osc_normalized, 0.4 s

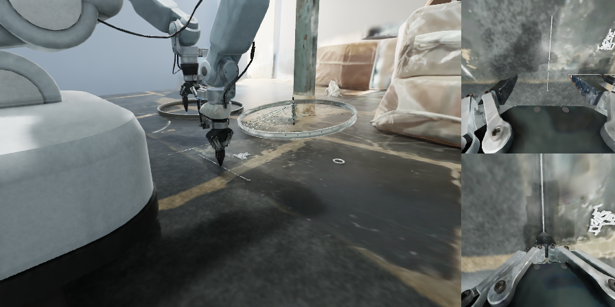R 316 -40 13, 1 1 -100, 100 0 1, 1. L 370 203 136, 0 0 -100, 1 -100 0, 101. Camera -118 -621 338, 59 72 -37, 77 -64 -1

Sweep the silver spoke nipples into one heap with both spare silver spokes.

[0.000, 0.004, 0.001, -0.002, 0.008, 0.002, 0.72, 0.000, 0.000, 0.000, 0.000, 0.000, 0.000, -1.00]
